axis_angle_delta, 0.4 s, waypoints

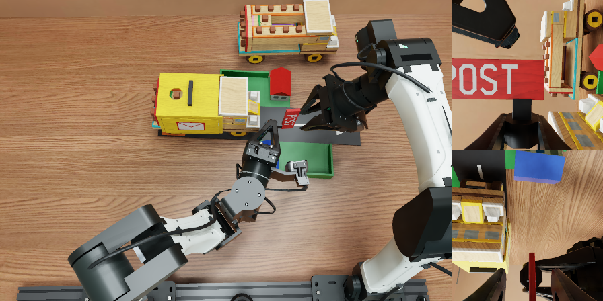R 330 -129 216, -2 61 -79, -100 -3 1, 35. L 321 -60 199, 93 -35 0, 0 -1 -100, 23. Camera 18 44 908, 34 -2 -94, -3 -100 1

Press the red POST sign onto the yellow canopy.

right position: 0.0 0.0 0.0; gripper: 3.5
left position: 0.1 -0.4 -3.0; rotation: 0.70 0.70 -0.12 1.0; gripper: 1.0
